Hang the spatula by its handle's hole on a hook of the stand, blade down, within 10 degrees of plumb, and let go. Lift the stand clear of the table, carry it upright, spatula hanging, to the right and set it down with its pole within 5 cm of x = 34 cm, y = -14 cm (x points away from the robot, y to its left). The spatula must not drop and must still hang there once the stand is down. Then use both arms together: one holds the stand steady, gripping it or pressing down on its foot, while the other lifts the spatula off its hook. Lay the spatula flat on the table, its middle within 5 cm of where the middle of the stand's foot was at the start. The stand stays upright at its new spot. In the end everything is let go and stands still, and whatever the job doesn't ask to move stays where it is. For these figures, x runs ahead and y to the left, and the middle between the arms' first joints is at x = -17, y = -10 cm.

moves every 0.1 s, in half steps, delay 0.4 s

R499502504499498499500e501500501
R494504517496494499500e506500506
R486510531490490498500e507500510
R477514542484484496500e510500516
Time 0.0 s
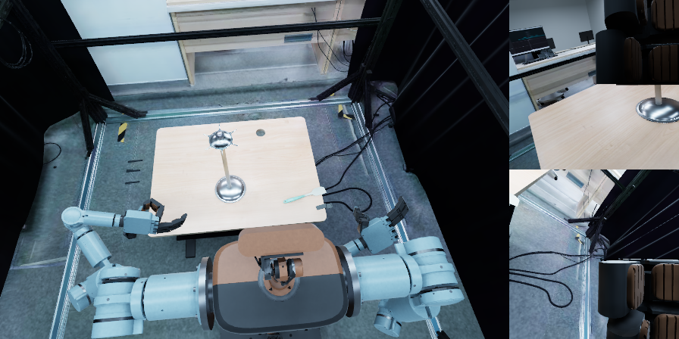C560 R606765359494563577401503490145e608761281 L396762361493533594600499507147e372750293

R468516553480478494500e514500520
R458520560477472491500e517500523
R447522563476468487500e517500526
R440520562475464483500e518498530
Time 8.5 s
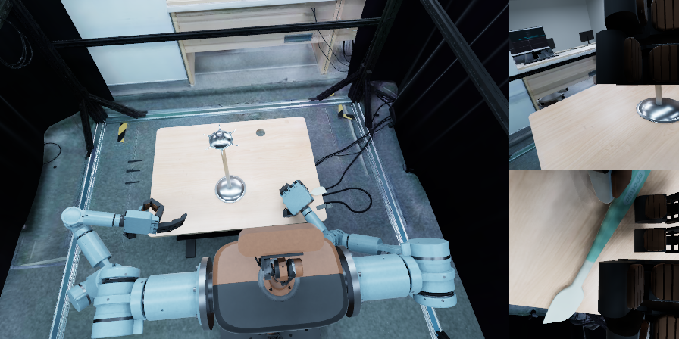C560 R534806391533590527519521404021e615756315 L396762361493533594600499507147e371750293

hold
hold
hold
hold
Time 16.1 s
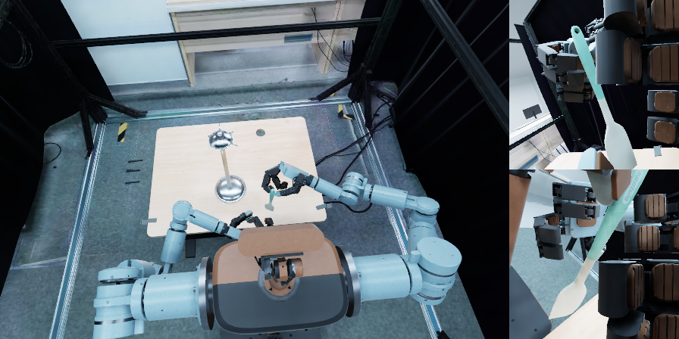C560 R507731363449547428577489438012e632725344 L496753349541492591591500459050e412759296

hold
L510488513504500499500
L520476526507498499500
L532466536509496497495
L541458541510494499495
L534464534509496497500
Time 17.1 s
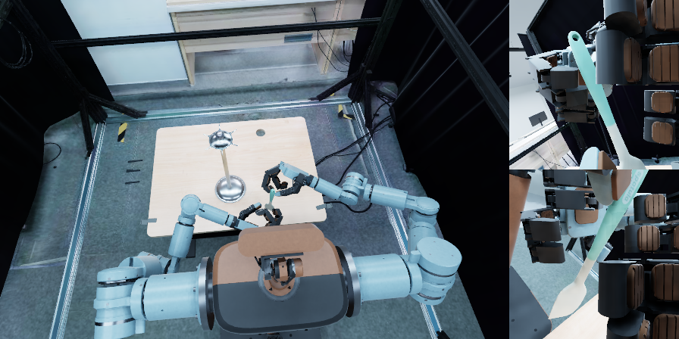C560 R507731363449547428577489438012e632725344 L504746356538485591592502462044e419755302

hold
hold
hold
L503496503500500500491
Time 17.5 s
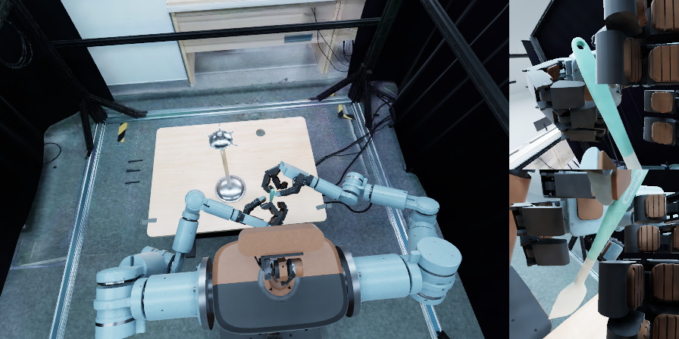C560 R507731363449547428577489438012e632725344 L508742360537482591593502463044e422753305

L506490506501500499491
L507488504500500497494
L506490503499500499495
L503492503
L503496503
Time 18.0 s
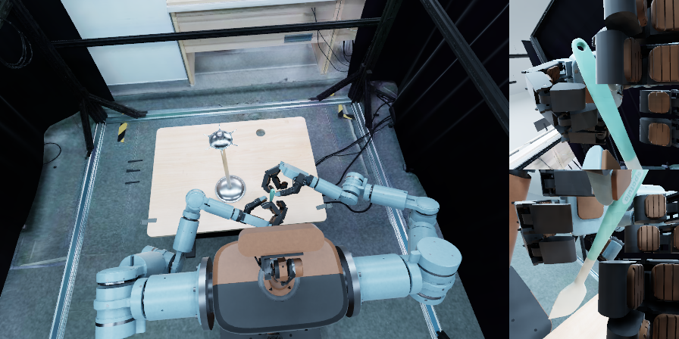C560 R507731363449547428577489438012e632725344 L509742361536481591593502463035e423753305

L501498501500500500490
L500498500500500500490
hold
hold
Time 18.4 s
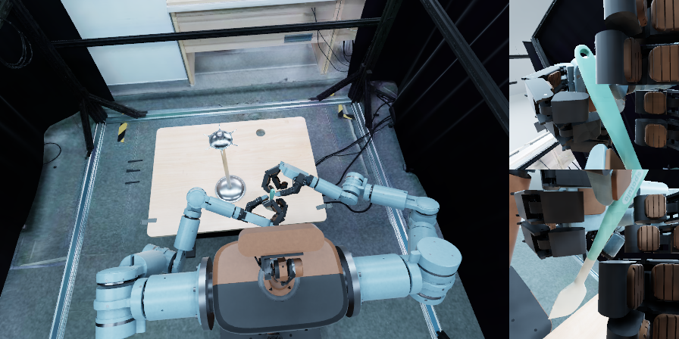C560 R507731363449547428577489438012e632725344 L510740361536481591593501463028e424752306

hold
hold
hold
L500500500500500500492
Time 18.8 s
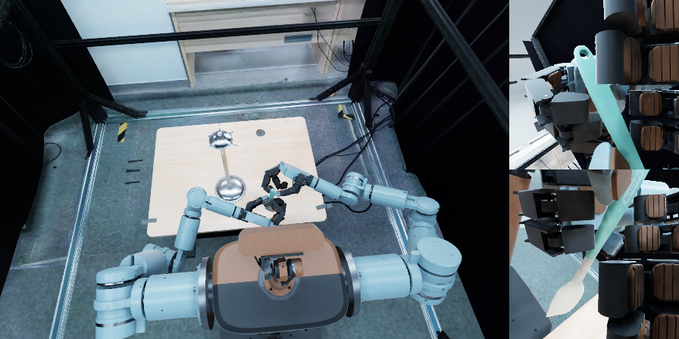C560 R507731363449547428577489438012e632725344 L510740362536481591593501463017e424752307

L500500500500500500492
hold
hold
hold
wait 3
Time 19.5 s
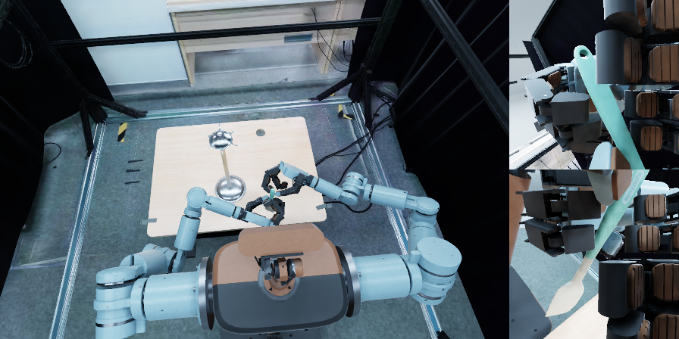C560 R507731363449546428578489438012e632725344 L510740362536481591593501463013e424752307

hold
hold
R500500500500500500510
R500500500500500500510
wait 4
R503498503500500500505
R503496506500500500505
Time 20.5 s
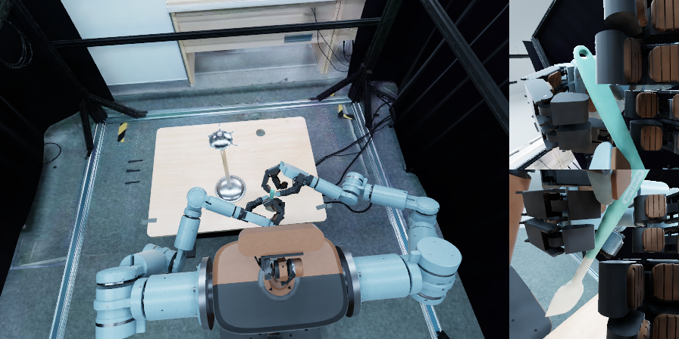C560 R507731363449546428577489438018e632724344 L510740362536481591593501463013e424752307

R505488517
R511480526
R514478531
R515476536e506482506
R511482528501500499492e504492501
R505488520501500499492
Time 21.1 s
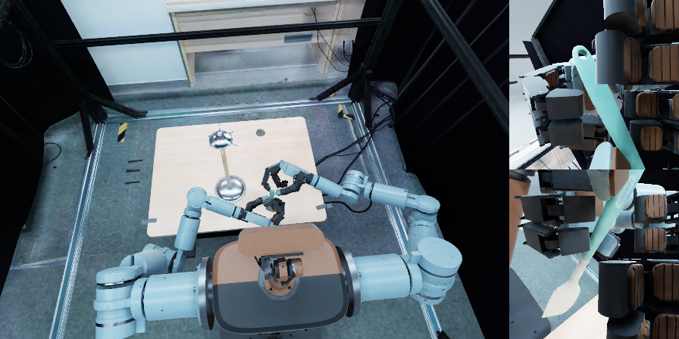C560 R507730364449545427578488438023e632723345 L510739362536481591593501463012e424752307

R503494509
hold
hold
hold
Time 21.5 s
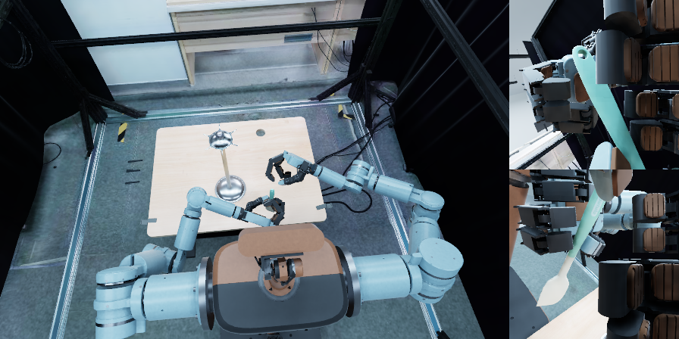C560 R510724370449545427578489438018e633719346 L510739362536481591593501463012e424752307

R501502501e501504499
R503504503503502500500e503504497
R503506506507506499500e504504496
R506508509507506499500e506508494
R507512510509508497500e506510492
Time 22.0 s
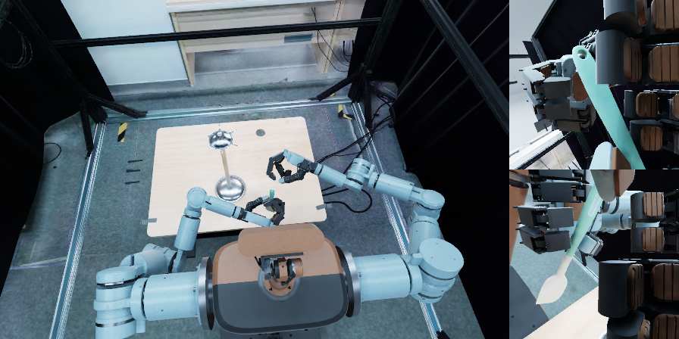C560 R510724372449546427578488438015e633718347 L510739362536481591593501463012e424752307

R508516514511510494500e507512490
R511516517510510496500e507512490
R513520521514512494500e509514489
R515522524516514493500e509516486
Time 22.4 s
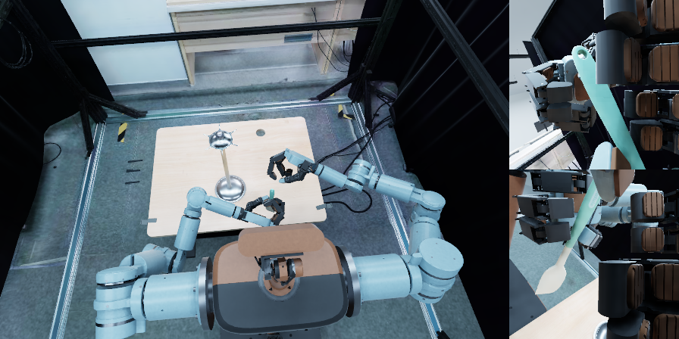C560 R511726373447551432575491435015e634719346 L510739362536481591593501463012e424752307

R520524526516516493500e511516483
R521528527516516490500e511516483
R524528530517518489500e513516482
R528530531517520489500e513516482
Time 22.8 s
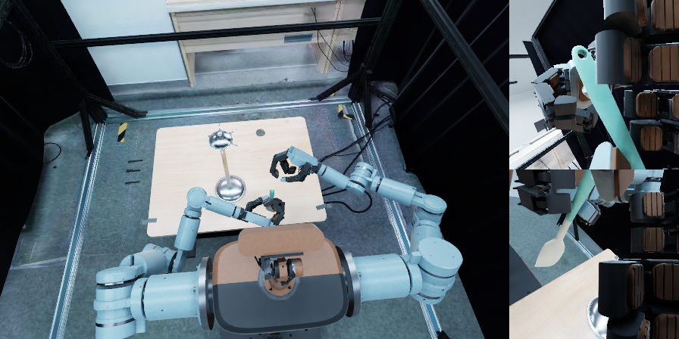C560 R513730378444561444568496427015e636722344 L510739362536481591593501463012e424752307

R532534533516520487500e513516479
R535536536517520483500e513516479
R539534534517520483500e514516478
R541534533517520483500e514516478
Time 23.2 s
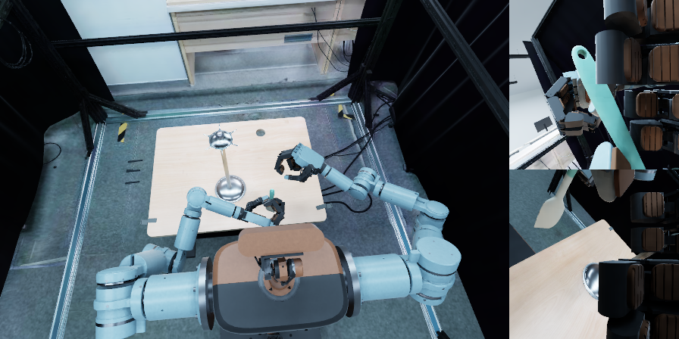C560 R518736385443573462557502418015e639725340 L510739362536481591593501463012e424752307

R545538534514520480500e513514476
R548538532514520480500e513514476
R552538530514520478500e513512476
R553538529512520477500e513510476
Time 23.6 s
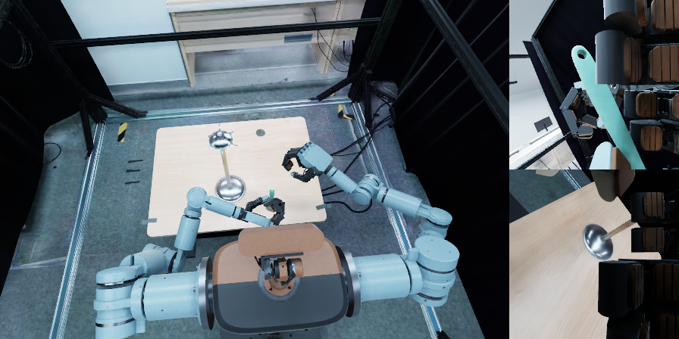C560 R527744393449584483544508411015e642728335 L510739362536481591593501463012e424752307

R553534526512518480500e512510477
R554534523510516479500e512510477
R555534522510516476500e510508479
R551530517509514477500e512506480
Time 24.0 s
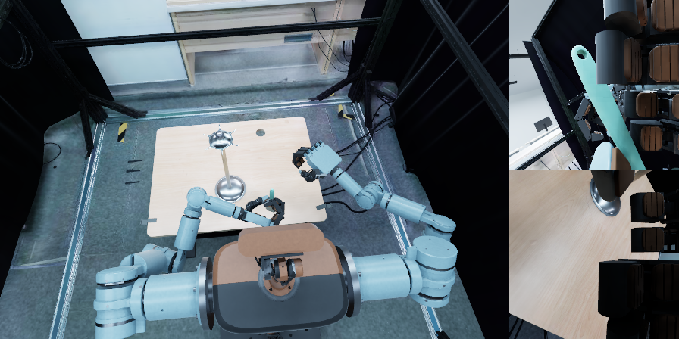C560 R536751400462592500532513406015e644731331 L510739362536481591593501463012e424752307

R548528515506514480500e510506482
R548526512506512483500e509506483
R542522509506510483500e509504483
R538518507506510483500e506504486
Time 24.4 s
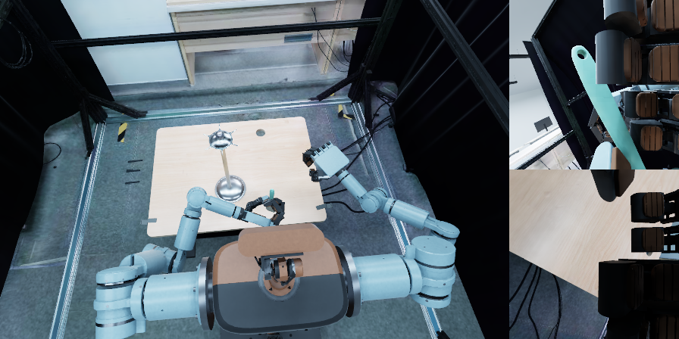C560 R550759406482597514521518404015e647733326 L510739362536481591593501463012e424752307

R531516506503506489500e506504489
R525512503502504490500e504502490
R520508503501504493500e504502493
R508506500500502497500e501500496
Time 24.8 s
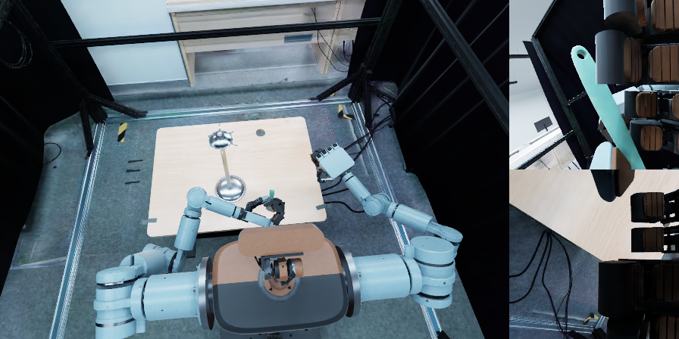C560 R560765409499598520515520403015e649734323 L510739362536481591593501463012e424752307

R503502500e500500500
hold
hold
hold
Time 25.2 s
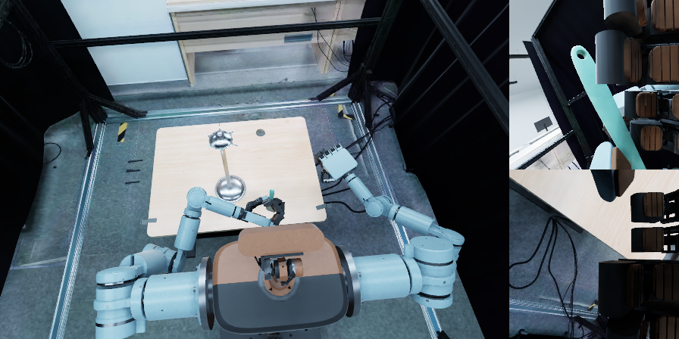C560 R565767410506597522513521403015e650735321 L510739362536481591593501463012e424752307

hold
L496500504499498501500e499500501
L483500511494494503500e493500504
L467498518490488504500e486500506
L452496525486482506500e480500508
L439496529483478505500e474498511
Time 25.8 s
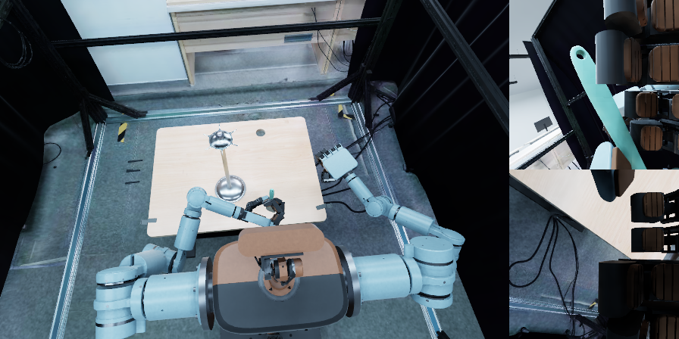C560 R565767410506597522513521403015e650734321 L510739362536481591593501463012e424752307

L430494529483474505500e470498512
L425490526482472507500e469496514
L421488522480472505500e469494517
L422488518480472505500e467494515
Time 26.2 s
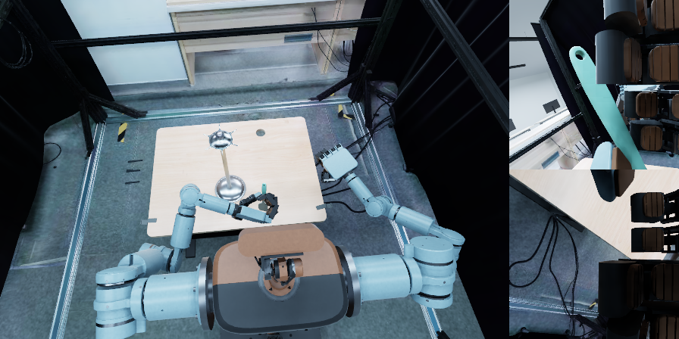C560 R565767410506597522513521403015e650734321 L501739366525493596597502475012e421751309

L426490513482472504500e467492515
L433488509484474504500e469492514
L442490504486476503500e473492512
L452490502490480501500e477494508
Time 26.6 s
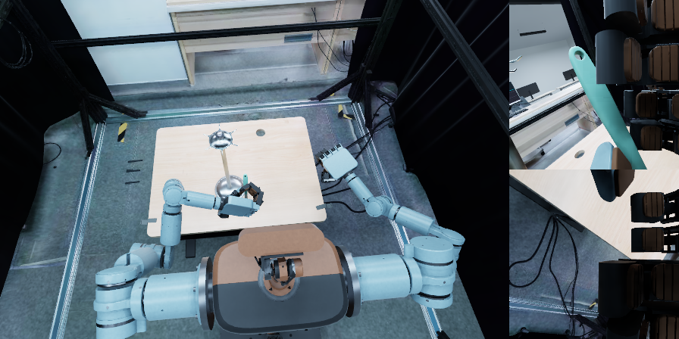C560 R565767410506597522513521403015e650734321 L484738371504510599600503496012e414751312

L465494498493486501500e484494507
L480494500496492501500e491496506
L493498501e497498503
hold
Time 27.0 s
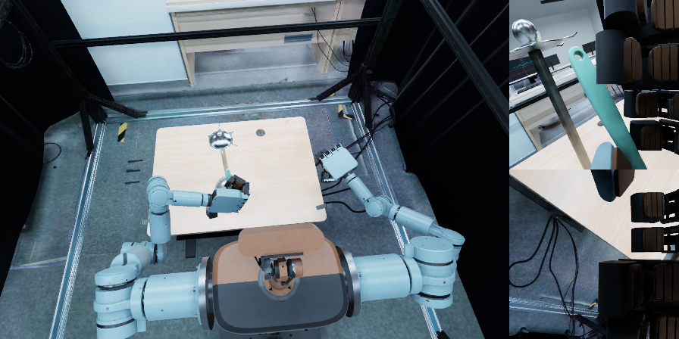C560 R565767410506597522513521403015e650734321 L470736372484523596599506515012e408749314

hold
hold
hold
L501490507506502500500
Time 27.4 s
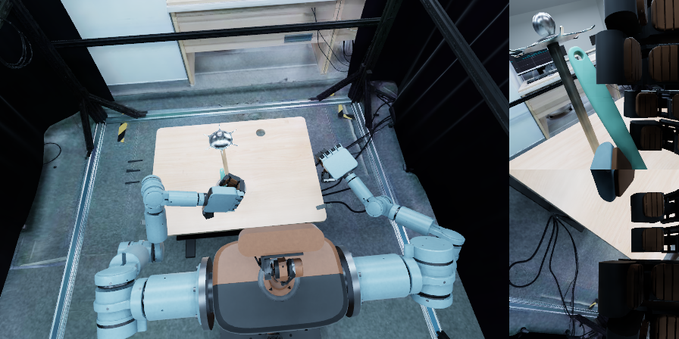C560 R565767410506597522513521403015e650734321 L467735372479526594598507520012e406748315

L504480516510502499500
L504474521510502499500
L501468524514504500500
L501474524508502500500
L501484521
L503490514
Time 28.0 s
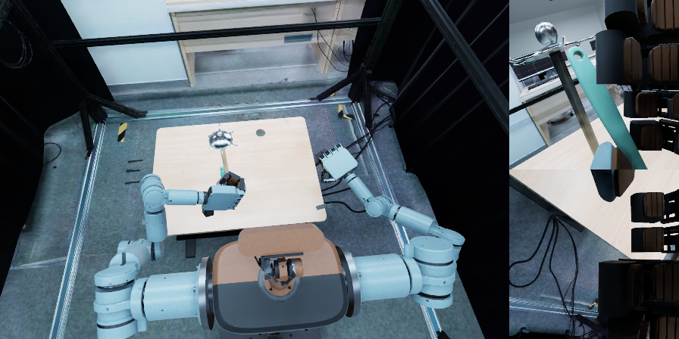C560 R565767410506597522513521403015e650734321 L467732374480522596598506519012e406747317

L503496506
L501498504
L500498506
hold
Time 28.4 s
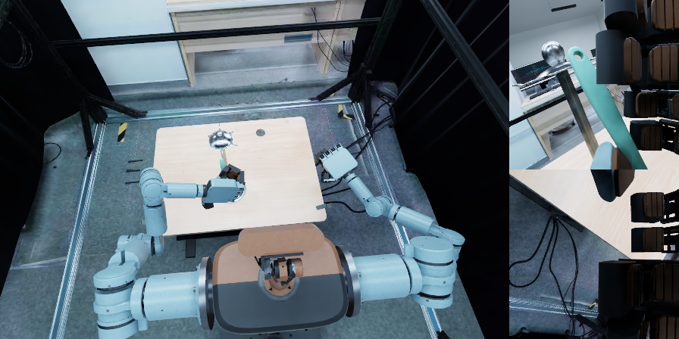C560 R565767410506597522513521403015e650734321 L467727379481517597598505518011e407744320

L500500503
hold
L501500504
L501500504
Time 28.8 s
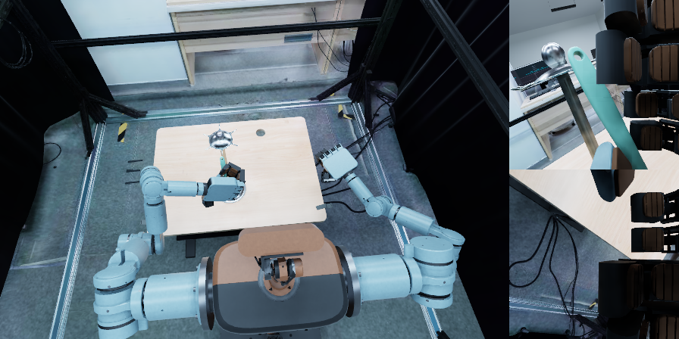C560 R565767410506597522513521403015e650734321 L468726380481517597598505518011e407744321

L500502503
L501502504
hold
hold
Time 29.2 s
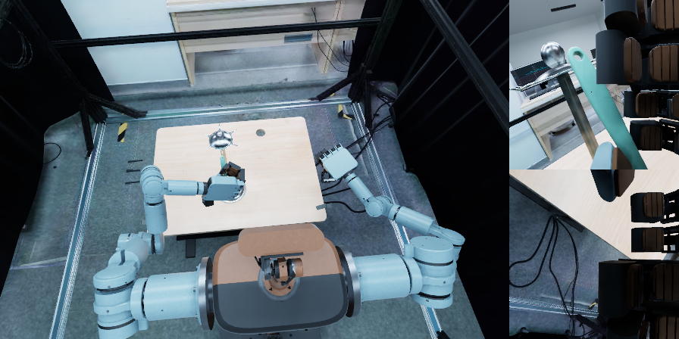C560 R565767410506597522513521403015e650734321 L468727381481517597598505518011e407743321

hold
hold
L499500504
L499502507499500501500
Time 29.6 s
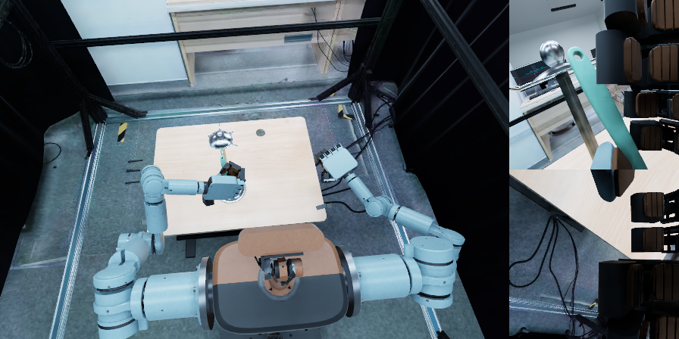C560 R565767410506597522513521403015e650734321 L468727382481517597598505518011e407743321

L500502511
L500500514
L498506513504500501500
L497510511507500501500
L497510508
L497506508507500501500
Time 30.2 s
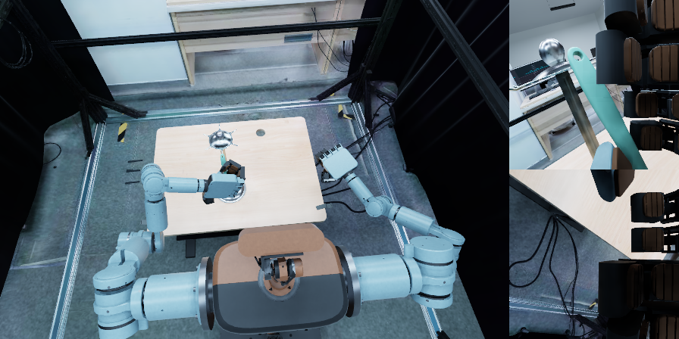C560 R565767410506597522513521403015e650734321 L468727383481517597598506518011e407743322

L497502511514500503500
L497504511513500502500
L498506510510500502500
L498504510510500502500
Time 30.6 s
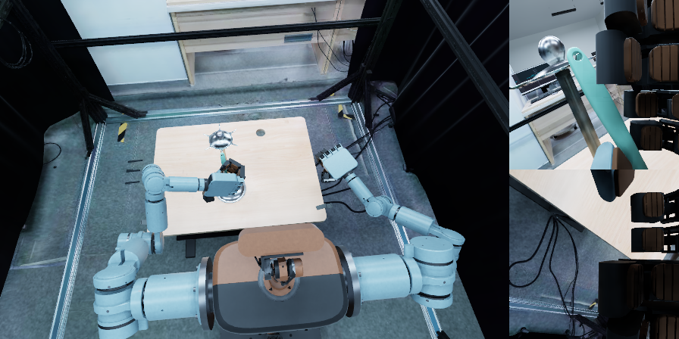C560 R565767410506597522513521403015e650734321 L467728386481514597598506518011e407743321

L498502510510500502500
L499504507507498501500
L499502507507498501500
L499500507507500501500
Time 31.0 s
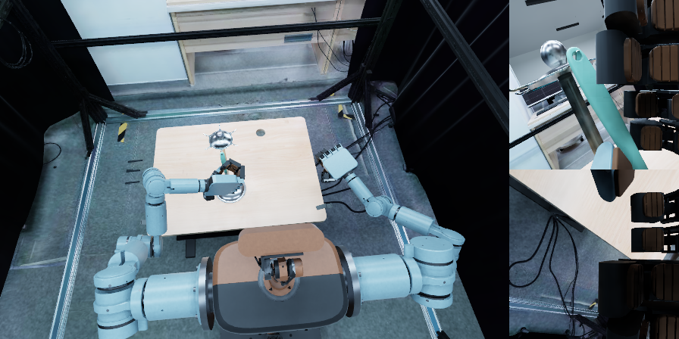C560 R565767410506597522513521403015e650734321 L467729388481504598598505518011e406745319

L499502504504500501500
L499502504504500501500
L499502504506500500500
L499502504506500500500
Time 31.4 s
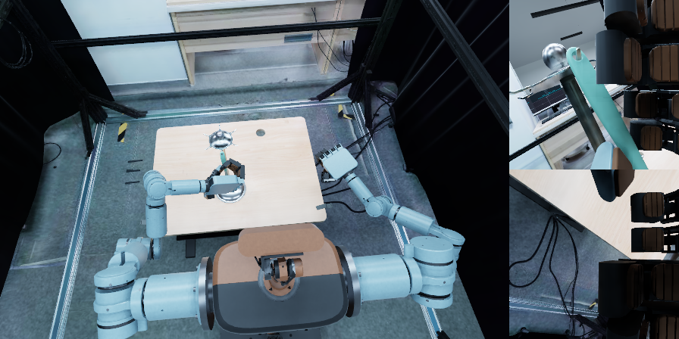C560 R565767410506597522513521403015e650734321 L467729391481497598598505520011e405747317

L500502503
L500502503504500501500
L499500504
L499502504503500500500
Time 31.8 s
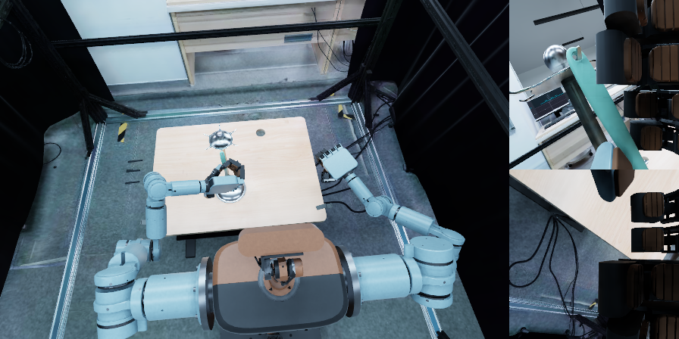C560 R565767410506597522513521403015e650734321 L466729392481492598598505520011e405748316

L500502506504500501500
L499502504504500501500
L499500504
L499502504503500500500
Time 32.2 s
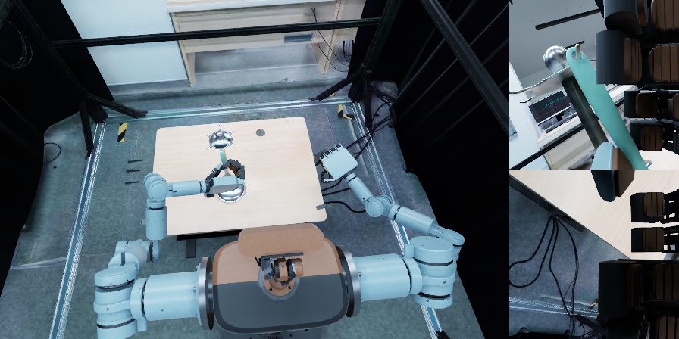C560 R565767410506597522513521403015e650734321 L466729393481488597598505520011e404748315

hold
hold
hold
hold
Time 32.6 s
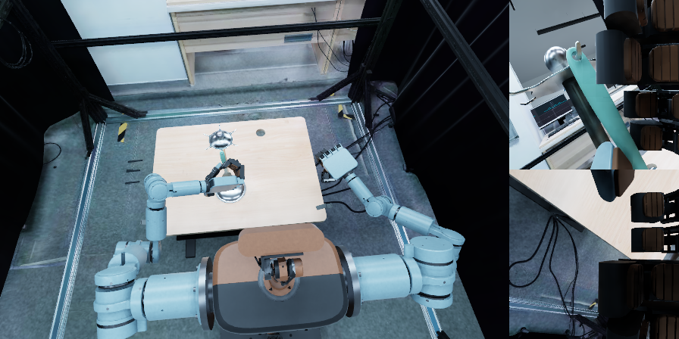C560 R565767410506597522513521403015e650734321 L466729394481485597598505520011e404749315

hold
L500500500501500501512
L500502500501500501512
hold
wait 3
